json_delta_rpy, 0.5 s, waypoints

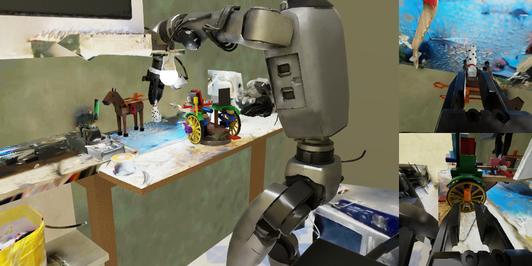R 193 -80 69, 27 95 -14, 96 -27 -2, 21. L 396 112 110, 25 5 -97, -23 97 -1, 18. Camera -363 749 302, 64 -71 -29, -74 -67 0

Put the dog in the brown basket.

{"right": {"position": {"x": 0.0, "y": 0.0, "z": -0.1}, "rotation": {"roll": 0.0, "pitch": 0.1, "yaw": -0.1}, "grip": 0.26}, "left": {"position": {"x": -3.3, "y": -1.8, "z": 5.5}, "rotation": {"roll": -0.2, "pitch": 0.6, "yaw": -0.3}, "grip": 0.00}}
